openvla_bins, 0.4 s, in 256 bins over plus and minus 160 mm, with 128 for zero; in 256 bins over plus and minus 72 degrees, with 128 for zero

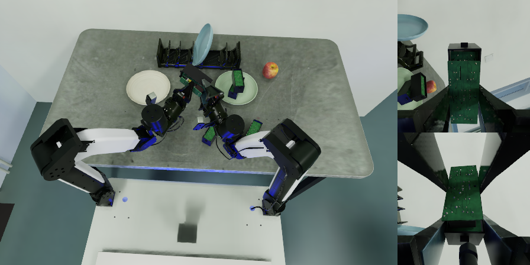R 14 -160 832, -44 -89 13, 29 -28 -91, 40. L -30 -152 818, 53 -78 32, 27 -21 -94, 35. Camera 920, 2 -46 -89

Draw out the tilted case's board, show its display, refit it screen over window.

128 128 128 128 128 128 0 118 143 120 128 128 128 0
